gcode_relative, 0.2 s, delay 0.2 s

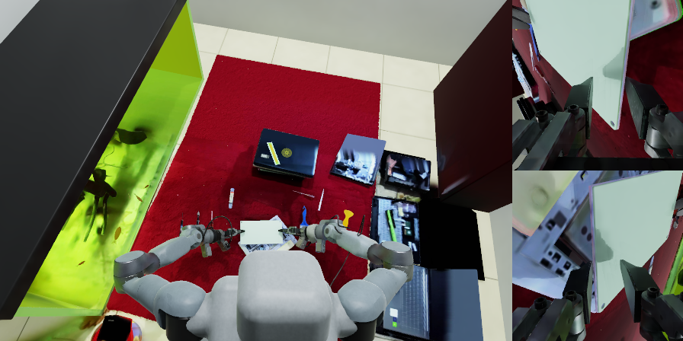R 387 -101 43, 18 78 -60, -4 61 79, 25. L 381 103 44, 27 -76 -59, -2 61 -79, 27. Camera 1 50 1538, 44 -1 -90, 0 -100 1

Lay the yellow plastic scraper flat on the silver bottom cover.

T1 G91 G1 X1.9 Y-25.0 Z16.0 A-1.3 B0.2 C-0.8 S25.5
T2 G91 G1 X-9.3 Y22.1 Z21.1 A1.1 B-0.1 C0.0 S26.8
